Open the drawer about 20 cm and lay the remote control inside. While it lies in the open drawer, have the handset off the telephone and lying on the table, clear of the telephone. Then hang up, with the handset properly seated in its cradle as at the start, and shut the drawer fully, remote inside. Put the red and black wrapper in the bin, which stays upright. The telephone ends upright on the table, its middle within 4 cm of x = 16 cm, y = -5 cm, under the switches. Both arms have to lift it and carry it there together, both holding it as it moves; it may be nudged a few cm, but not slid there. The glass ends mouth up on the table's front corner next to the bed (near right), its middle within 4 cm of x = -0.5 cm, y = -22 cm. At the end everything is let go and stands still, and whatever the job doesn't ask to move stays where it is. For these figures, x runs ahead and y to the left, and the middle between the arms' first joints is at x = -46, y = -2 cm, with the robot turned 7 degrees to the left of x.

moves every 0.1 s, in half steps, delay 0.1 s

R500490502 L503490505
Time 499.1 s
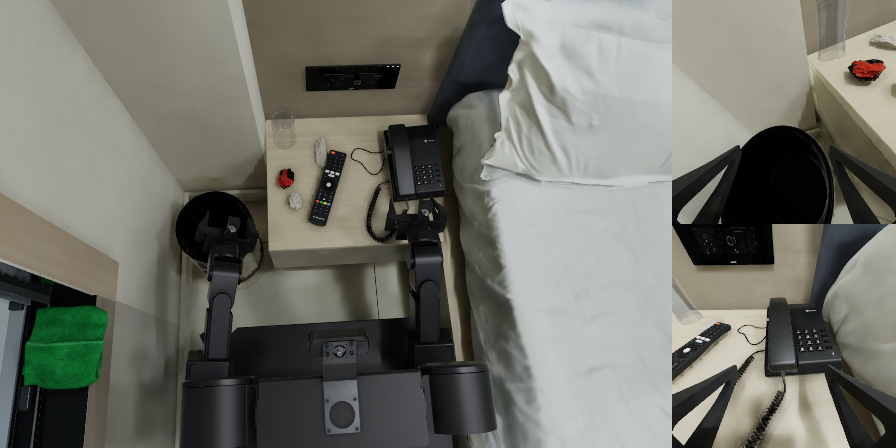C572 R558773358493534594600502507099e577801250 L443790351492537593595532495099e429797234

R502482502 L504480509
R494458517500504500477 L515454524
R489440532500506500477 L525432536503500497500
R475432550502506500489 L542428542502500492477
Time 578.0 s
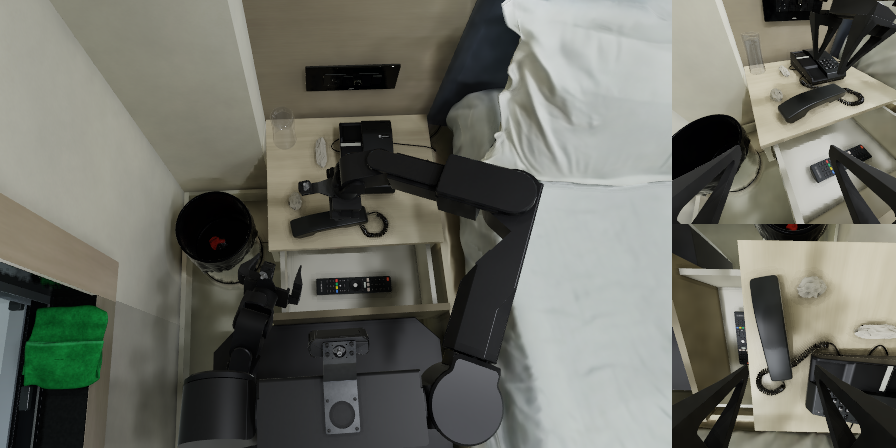C572 R511769351484599497490501600075e586692328 L478774318526542587596500472099e440798216

R484504480500484500500
R485508484502486500500
R487508485502486500500
R489512485500490500500
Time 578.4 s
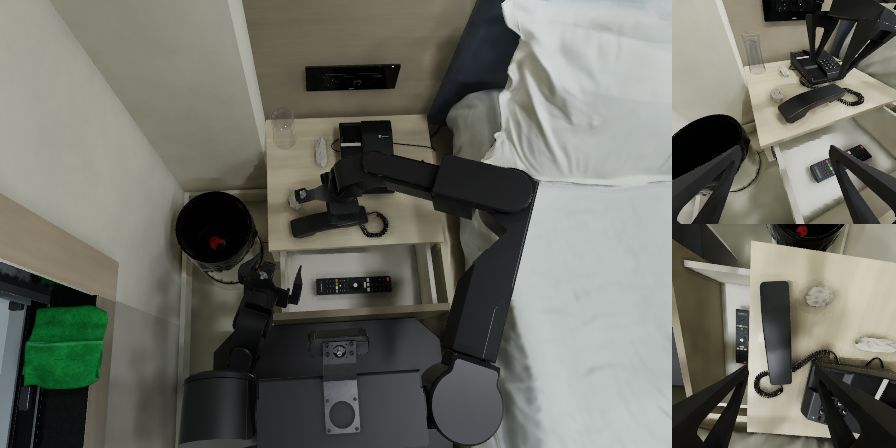C572 R510770349485599497481500598075e584692329 L478774318526542587596500472099e440798216

R488516487500492500500
R490514488
R492508490
R495504493
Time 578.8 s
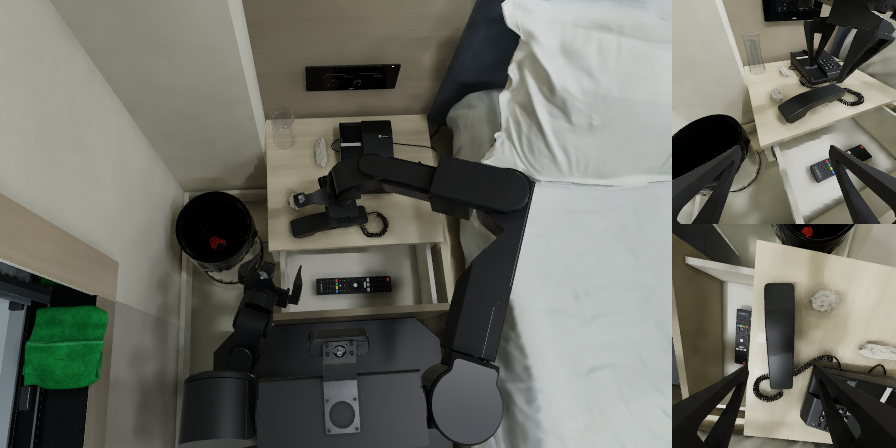C572 R509771348485599496478500598075e583693329 L478774318526542587596500472099e440798216

R495504493
R495504493
R493504492
R493502492
R495502495
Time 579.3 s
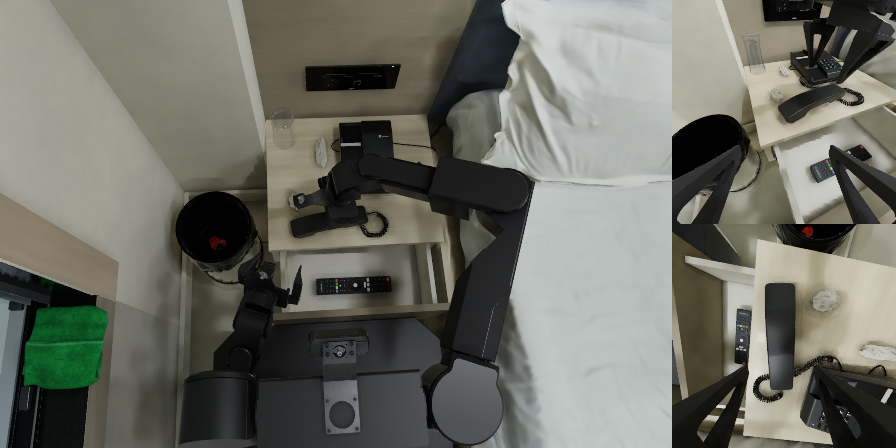C572 R508772347485599496477500597075e583693329 L478774318526542587596500472099e440798216

hold
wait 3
R500506500
R500514498501500496500
R500532498500500490500
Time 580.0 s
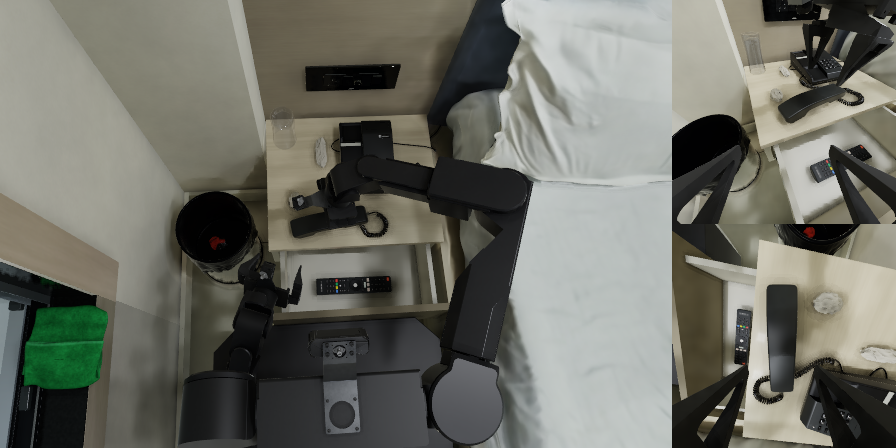C572 R508773347485599496477500597075e582694330 L478774318526542587596500472099e440798216

R498548498501500488500
R500558498501500488500
R507558504502502490500
R507546508501502494500
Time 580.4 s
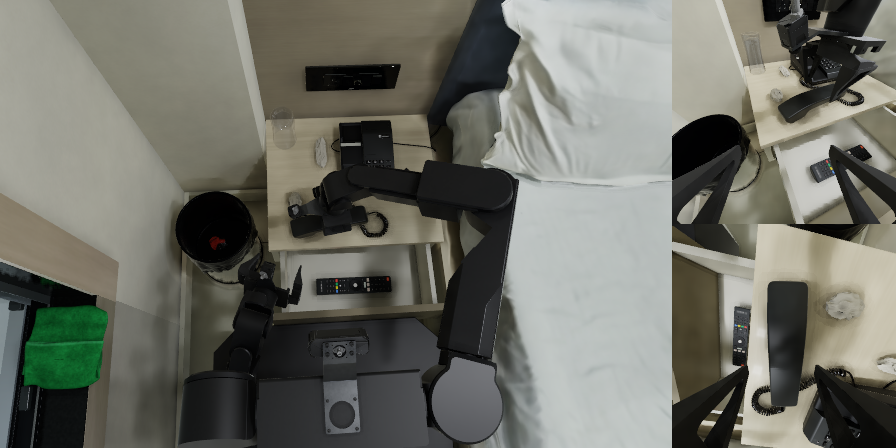C572 R507781346491600497475500597075e578698331 L478774318526542587596500472099e440798216

R505540505
R504528509
R505520507
R506510510502504498460
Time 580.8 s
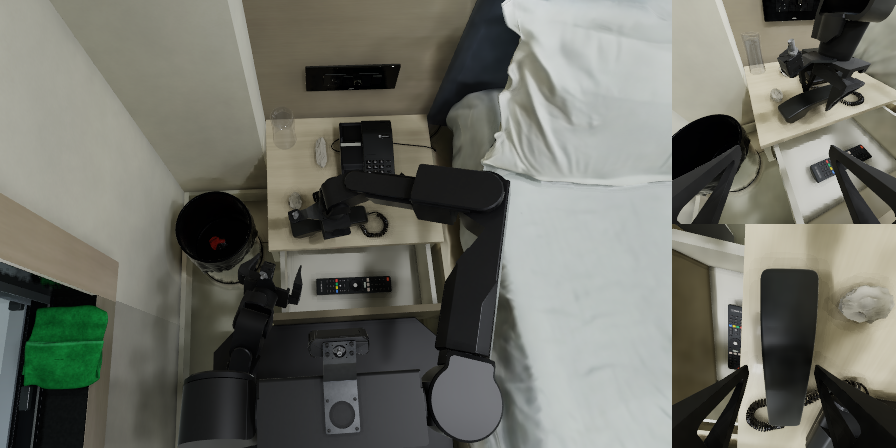C572 R507788346493600497475501597075e576702332 L478774318526542587596500472099e440798216

R505504507500502498460
R505502505500502498469
R503502505500502498485
R503502505500502498485
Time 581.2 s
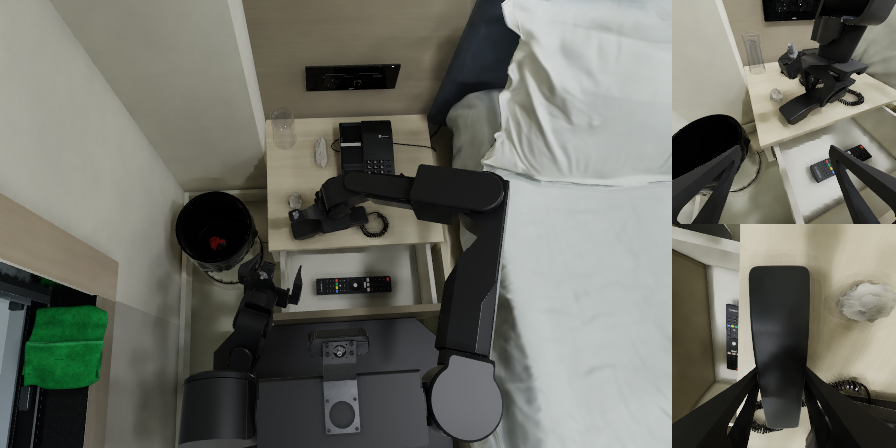C572 R508788346493600498476501597046e576702332 L478774318526542587596500472099e440798216

R503502505500502498485
R503490505
R503478505
R503448505
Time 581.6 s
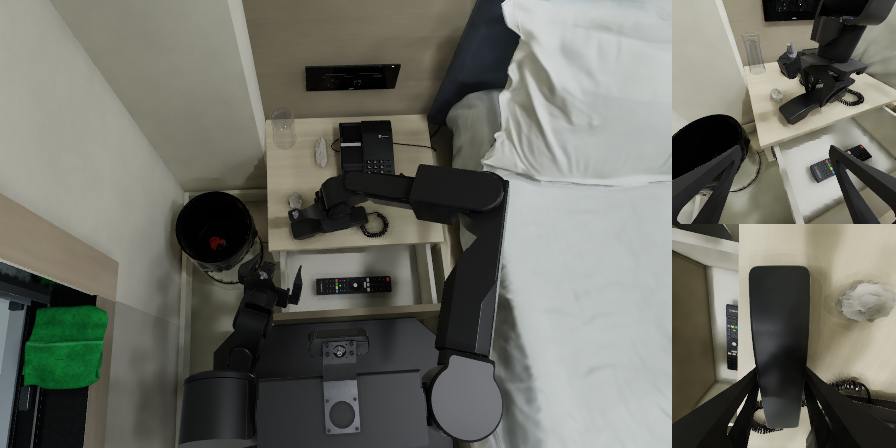C572 R508788346493600497476501597046e576701332 L478774318526542587596500472099e440798216

R500418508
R502410517505510503490
R502418521505518505490
R512446529505528505490
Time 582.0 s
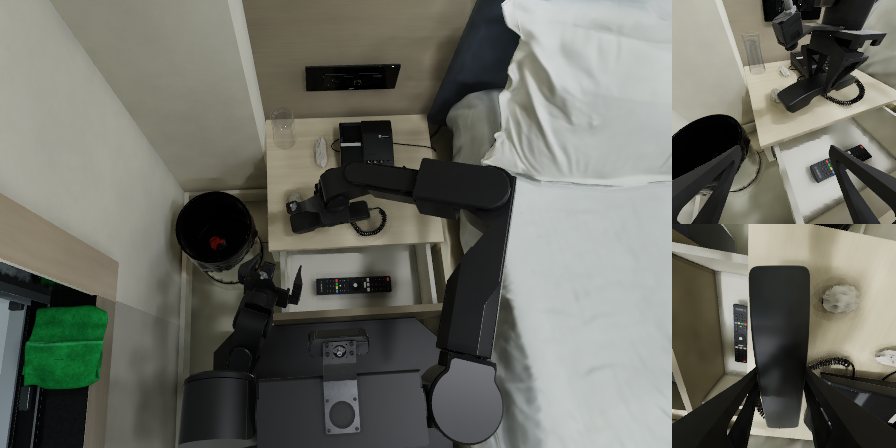C572 R507777347495600497480502598046e577695331 L478774318526542587596500472099e440798216

R518464539505536505490
R518476539505538507490
R517478543505540507490
R516478540503540507490
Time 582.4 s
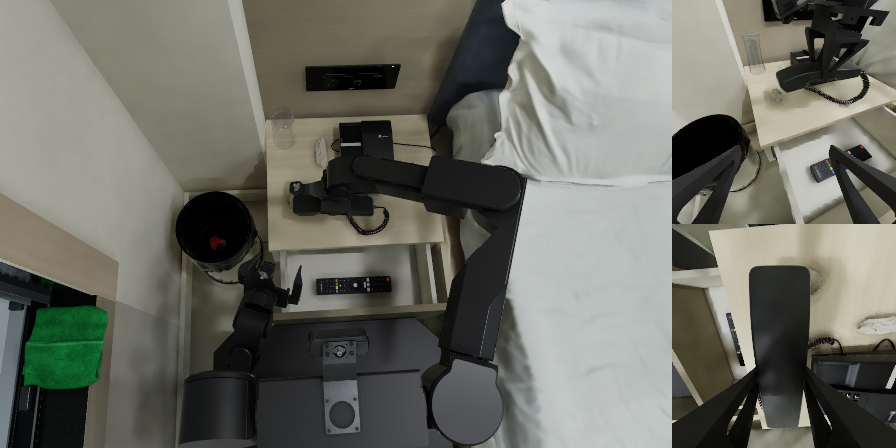C572 R510773353493600501505499600046e580692330 L478774318526542587596500472099e440798216

R517480543505540505490
R517482545505542505490
R519484543505542507490
R519484543505542507490
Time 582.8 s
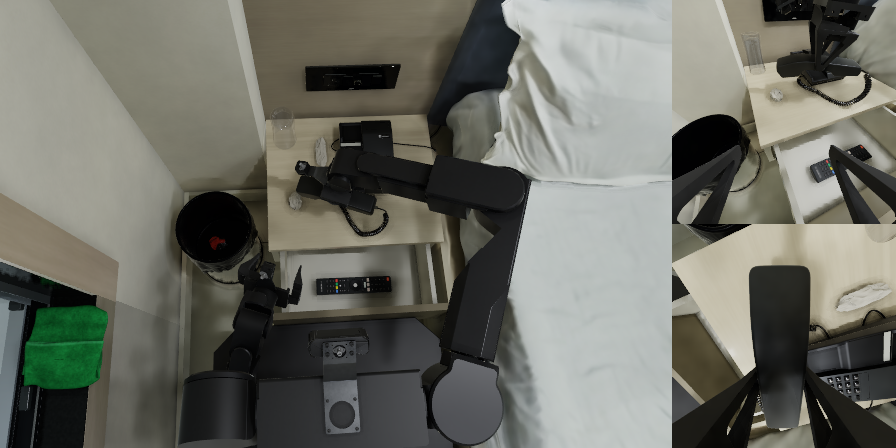C572 R511772360492600506532497595046e582692330 L478774318526542587596500472099e440798216

R522484542503542507490
R519486543503540507490
R519488543503542507490
R519488545503542507490
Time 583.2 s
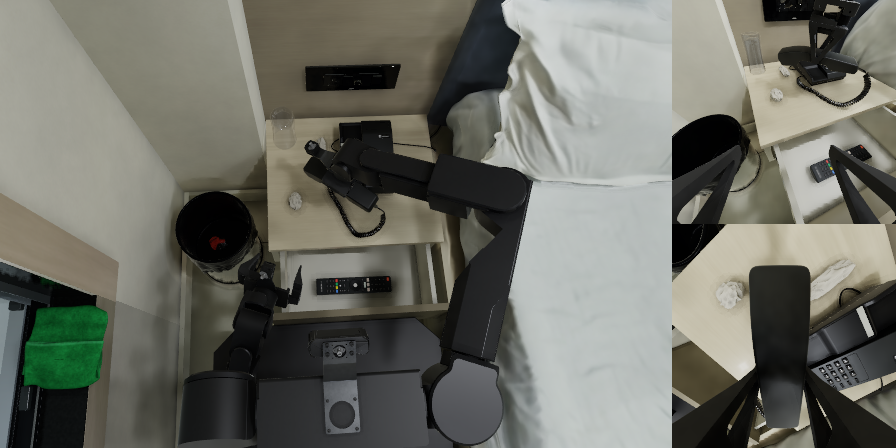C572 R514771367493599510558496582046e582693330 L478774318526542587596500472099e440798216

R515488542503540507490
R513486542503542507490
R511486541505542507490
R506486540505538505490
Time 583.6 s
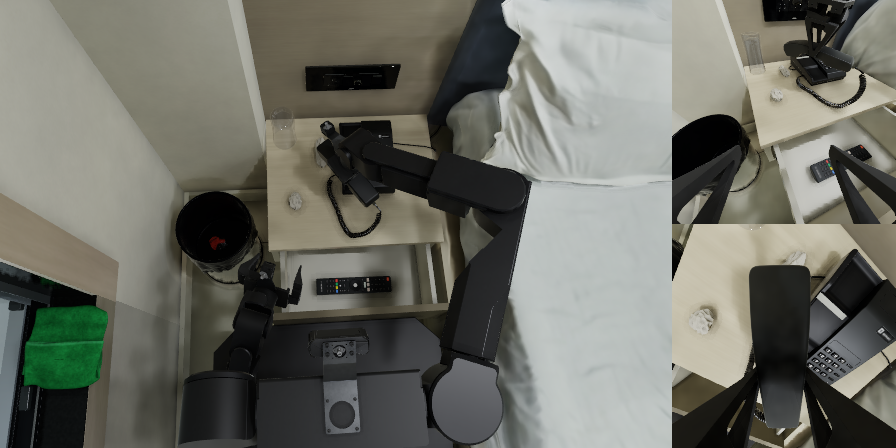C572 R519771375494599514580496560046e582694330 L478774318526542587596500472099e440798216

R502486537503538507490
R502486539503538507490
R506488540505540507490
R506488540505540507490
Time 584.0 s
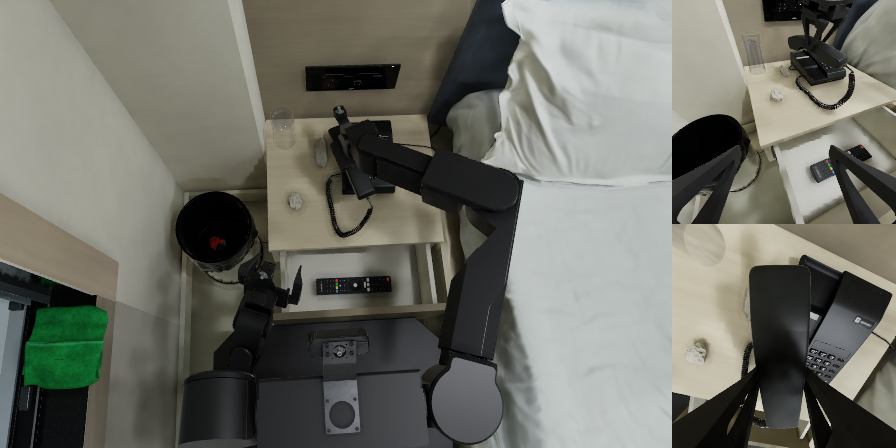C572 R521770382497598517593496536046e580696331 L478774318526542587596500472099e440798216

R503490533503534507490
R499490524503522505490
R498496518501516504490
R499500516501516504490
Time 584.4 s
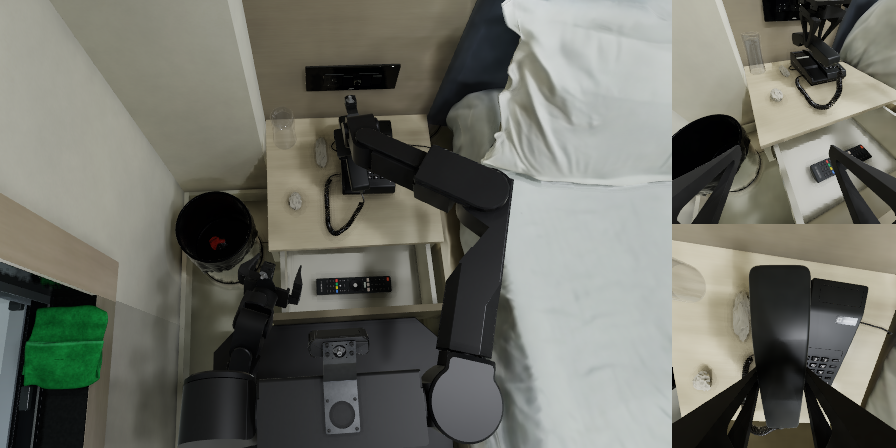C572 R523770388500598520599497516046e576698332 L478774318526542587596500472099e440798216

R499504516501514504490
R497502512501510504490
R498502510501508504490
R496502507501506504490
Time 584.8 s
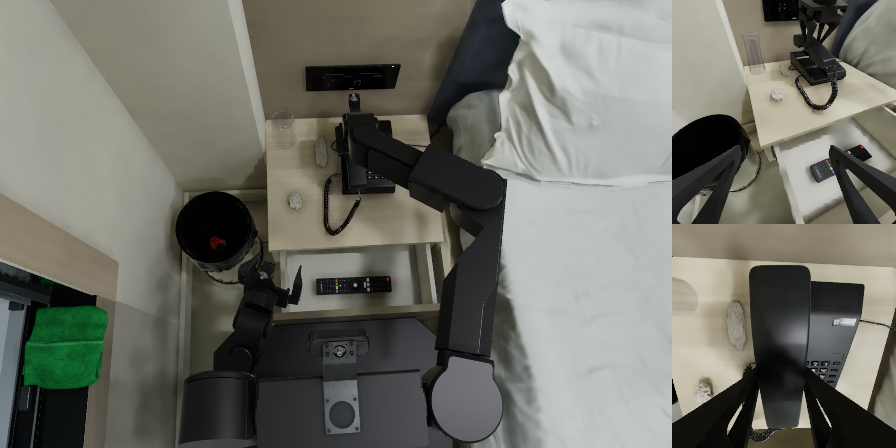C572 R523772390501598520600497508046e575700332 L478774318526542587596500472099e440798216

R495504505501506504490
R495500503
R493494503
R495490503
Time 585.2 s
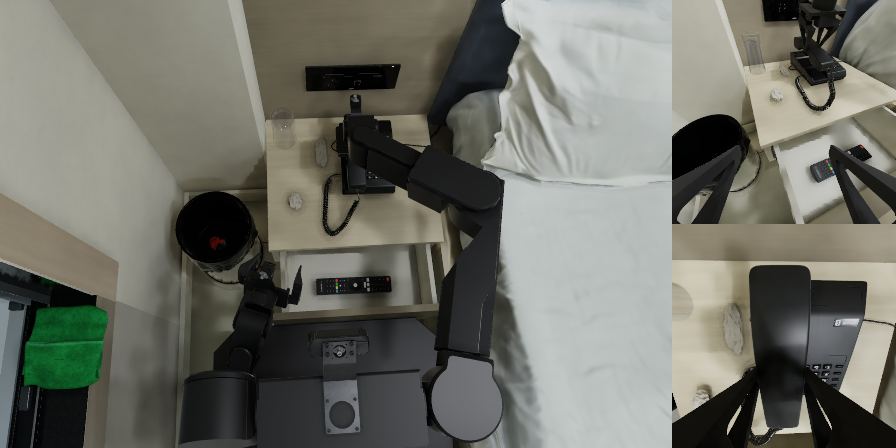C572 R524774391501598521600498506046e574701333 L478774318526542587596500472099e440798216

R493490503
R493490503
R493490503
R497494503
R498496502
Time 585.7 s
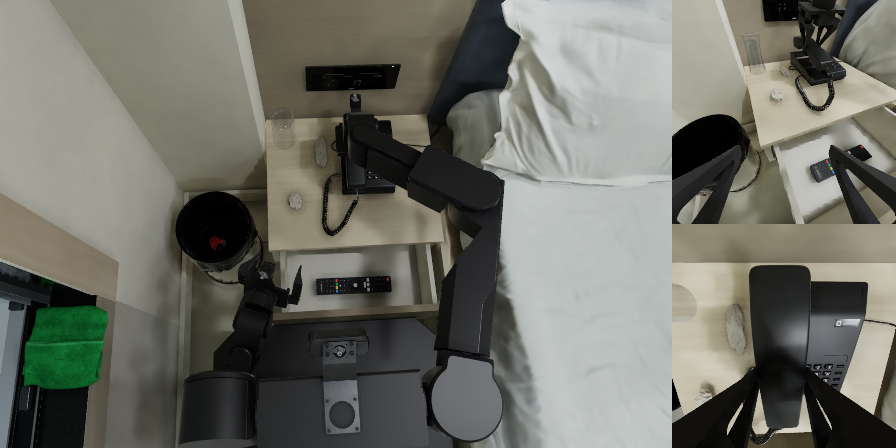C572 R523773391500598521600499505046e574701333 L478774318526542587596500472099e440798216

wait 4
R500504500
R500508500
R502516500500498502490
R502526500
